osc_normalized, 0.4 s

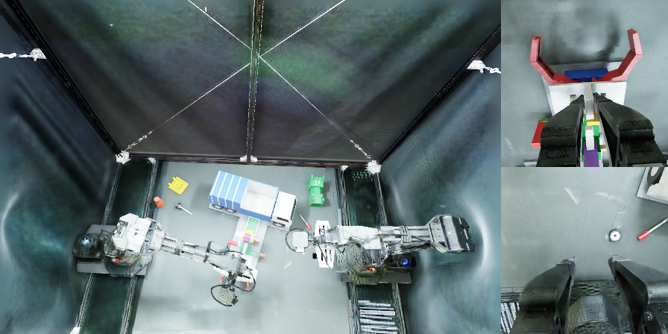R -6 -241 191, 0 17 -98, 100 0 0, 32. L -68 26 68, 2 0 -100, 28 96 0, 8. Camera -218 11 1257, 44 -2 -90, 3 -100 3

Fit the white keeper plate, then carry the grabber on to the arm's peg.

[0.000, 0.000, 0.000, 0.000, 0.000, 0.000, 0.00, 0.001, 0.000, -0.005, 0.000, 0.000, 0.000, 1.00]
